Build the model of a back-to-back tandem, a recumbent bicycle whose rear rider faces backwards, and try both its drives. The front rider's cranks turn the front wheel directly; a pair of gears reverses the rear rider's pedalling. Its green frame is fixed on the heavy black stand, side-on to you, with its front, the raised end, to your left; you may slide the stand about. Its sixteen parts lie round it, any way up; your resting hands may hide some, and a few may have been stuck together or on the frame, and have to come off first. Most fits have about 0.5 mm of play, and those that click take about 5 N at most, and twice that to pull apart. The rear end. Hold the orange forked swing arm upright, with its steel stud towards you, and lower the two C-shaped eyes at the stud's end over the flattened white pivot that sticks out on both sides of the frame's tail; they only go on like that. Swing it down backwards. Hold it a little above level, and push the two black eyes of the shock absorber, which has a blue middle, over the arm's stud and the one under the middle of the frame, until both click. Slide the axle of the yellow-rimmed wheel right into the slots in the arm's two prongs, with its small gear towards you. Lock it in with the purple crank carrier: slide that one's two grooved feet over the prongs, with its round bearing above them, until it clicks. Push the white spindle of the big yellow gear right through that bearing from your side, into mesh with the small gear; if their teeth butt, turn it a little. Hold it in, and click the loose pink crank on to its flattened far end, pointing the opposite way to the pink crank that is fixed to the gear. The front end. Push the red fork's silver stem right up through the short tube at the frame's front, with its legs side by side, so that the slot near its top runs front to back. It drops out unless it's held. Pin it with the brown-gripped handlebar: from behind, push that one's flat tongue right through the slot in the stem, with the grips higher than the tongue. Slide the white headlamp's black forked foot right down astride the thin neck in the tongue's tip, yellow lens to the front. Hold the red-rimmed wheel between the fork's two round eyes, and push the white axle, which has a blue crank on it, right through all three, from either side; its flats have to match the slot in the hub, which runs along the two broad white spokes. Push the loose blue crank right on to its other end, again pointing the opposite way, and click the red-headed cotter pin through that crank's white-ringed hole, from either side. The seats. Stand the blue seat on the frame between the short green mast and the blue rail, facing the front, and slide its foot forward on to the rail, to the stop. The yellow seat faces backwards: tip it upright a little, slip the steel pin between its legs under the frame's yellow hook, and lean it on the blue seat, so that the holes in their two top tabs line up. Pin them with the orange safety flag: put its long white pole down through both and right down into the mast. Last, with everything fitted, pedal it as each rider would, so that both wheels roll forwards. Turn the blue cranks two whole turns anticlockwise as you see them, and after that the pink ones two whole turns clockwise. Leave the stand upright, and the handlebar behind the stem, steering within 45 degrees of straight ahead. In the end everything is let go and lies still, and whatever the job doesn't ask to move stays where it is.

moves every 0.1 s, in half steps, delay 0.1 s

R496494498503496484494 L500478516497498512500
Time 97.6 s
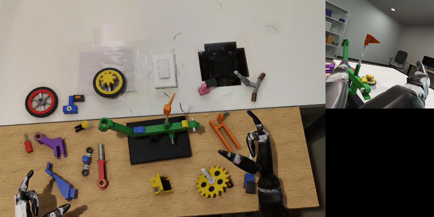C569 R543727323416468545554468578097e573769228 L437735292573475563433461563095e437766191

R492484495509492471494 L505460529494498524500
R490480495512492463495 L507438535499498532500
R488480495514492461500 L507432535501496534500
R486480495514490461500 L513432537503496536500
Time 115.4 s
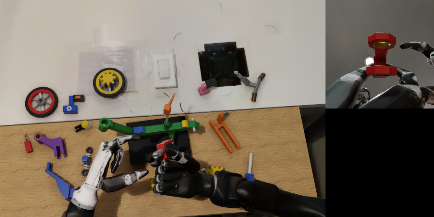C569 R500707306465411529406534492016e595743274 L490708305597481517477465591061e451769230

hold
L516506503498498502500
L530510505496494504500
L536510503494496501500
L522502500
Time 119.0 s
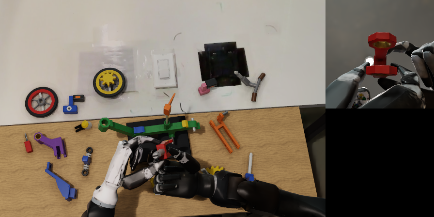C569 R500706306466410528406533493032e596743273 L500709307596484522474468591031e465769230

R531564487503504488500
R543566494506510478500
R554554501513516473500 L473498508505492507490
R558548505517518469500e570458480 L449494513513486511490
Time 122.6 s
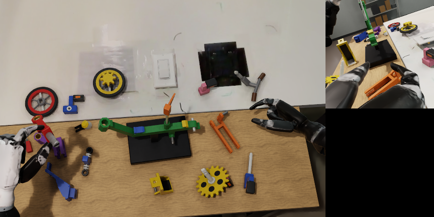C569 R562752344402517499504528596033e623719267 L440703315568523570471421555031e422761231

R521526538508508479500
R525530551513508471500
R520520540508508479500
R514520542508508479500
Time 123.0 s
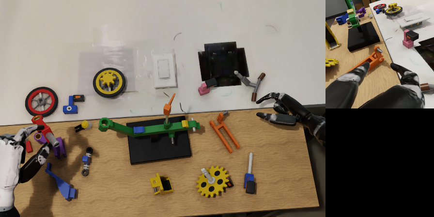C569 R567757352405532506513521597033e621719271 L440703315568523570471421555031e422761231

R519530552509508469500e473508526
R514522540506506478500
R504516541506508480500
R507524549509510473500
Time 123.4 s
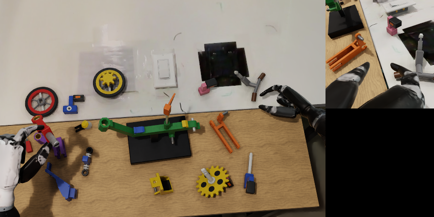C569 R570762358412547511520514597033e618720274 L440703315568523570471421555031e422761231

R504514541506508480500
R497510534504506482500
R499514536504508478500
R497510536506508480500
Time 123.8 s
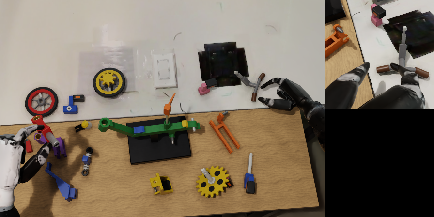C569 R572766365421559518527507596033e614719278 L440703315568523570471421555031e422761231

R493506528503506486500
R494508522501506488500
R496508520501508488500
R495508516501508490500
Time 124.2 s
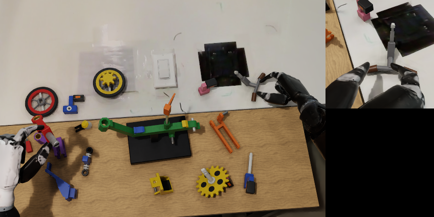C569 R571767370429566523532502595033e610719282 L440703315568523570471421555031e422761231

R493506513499506490500
R493508513499506490500
R491504515501506492500
R491504511501504494500
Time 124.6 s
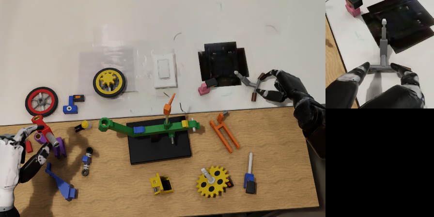C569 R571769373435571526538501593033e608719283 L440703315568523570471421555031e422761231

R493502505
hold
hold
hold
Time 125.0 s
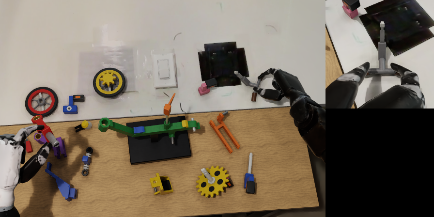C569 R570769374436572527538500592033e607719285 L440703315568523570471421555031e422761231

hold
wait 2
R489512507
R479518510
R473520510
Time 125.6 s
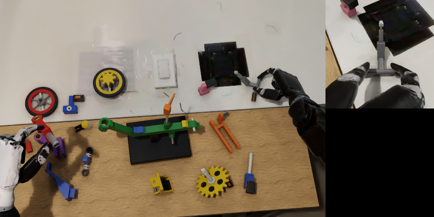C569 R569771375437573527539500592033e605720285 L440703315568523570471421555031e422761231

R473516508
R479514508
R483512506
R490506503
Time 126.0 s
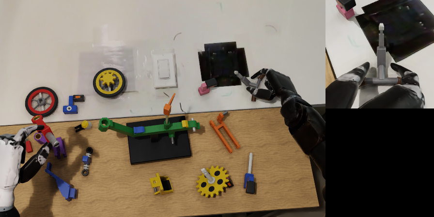C569 R565774376437573527539500592033e601722287 L440703315568523570471421555031e422761231

R492506503
R492508503
R488510503
R488510503
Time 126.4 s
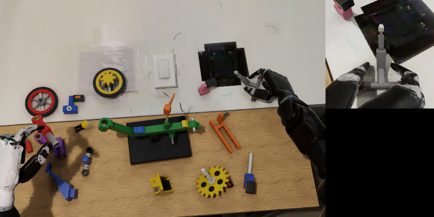C569 R564776377437573527539500592033e599723288 L440703315568523570471421555031e422761231

R494504501500498500464e493494507
R498500502500498500464e497492506
R500496502502500500493
R500496502502500502493
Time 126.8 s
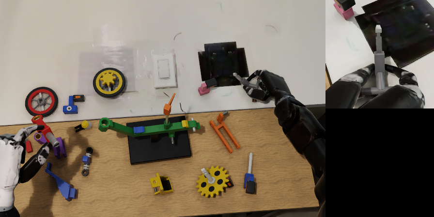C569 R563777377437573526538500592013e598723289 L440703315568523570471421555031e422761231

R500500500500500502493
hold
hold
hold
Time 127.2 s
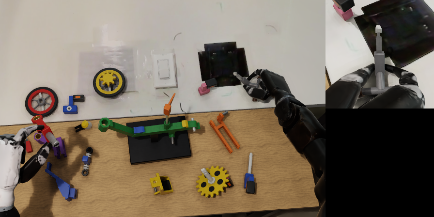C569 R563777377437573527538499592013e598722289 L440703315568523570471421555031e422761231

hold
R500484500 L499526508492510497490
R500470500 L498552518485518493490
R500460500 L490566525479518484490
R504454504 L486568525478516478490
R504468504 L483560527478510474490
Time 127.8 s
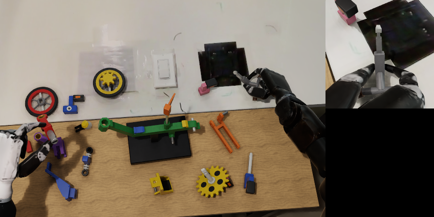C569 R562772377437573526538500592013e600720288 L438713319578522559470431566031e422761231

R502484504 L485550529479506472490
R500494500 L495544532479504470490
L505544535477504472490
Re501484506 L525548534472506477490e515502513
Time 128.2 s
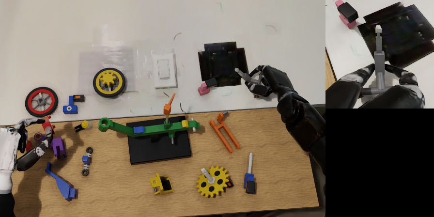C569 R563770377437573527538499593013e601719289 L435722324582516554461446575031e423762231

Re501484508 L537550534470508481490
R500494504 L544556524469508489490
R498492504 L545560516470506495490
L533542507480504498490
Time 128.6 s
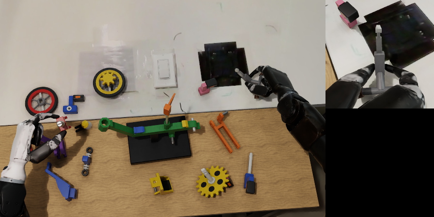C569 R563770377437573526538500592013e601717289 L441733330586517548459468586031e426762233

L534542501478502502490
L536556499471500505490
L533542495480502502490
Re499486506 L535532491484496504490
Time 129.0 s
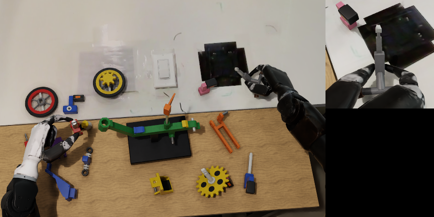C569 R563769377436573526538500592013e601716289 L448743331586527543460484590031e429763234

Re499484506 L535532489481492508490e547516496
R502498502 L540528486483494506490e562520500
R502496502 L531512491492496499490
R500500500 L523500492498496500490
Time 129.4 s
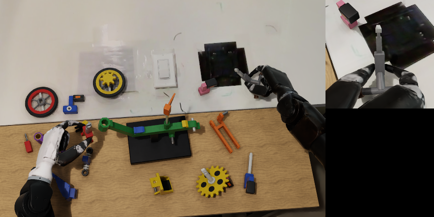C569 R562770377437573526538500593013e601715290 L453748330583536544457491590031e435765234

R502504500 L521498490498496504490
R500502500 L523494490498496504490e561508510
L525492494
Re499486506 L520492496500498500490
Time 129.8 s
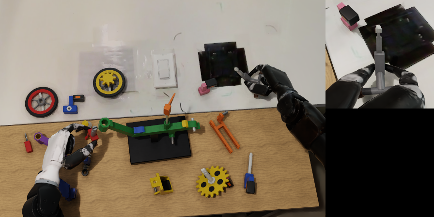C569 R562769377436572526538500593013e601715290 L456749328580540545454492588031e444767234

Re499486506 L517496494e544502506
R502496502 L519492494500498502490
R502496502 L516492496
L512494499e529500507
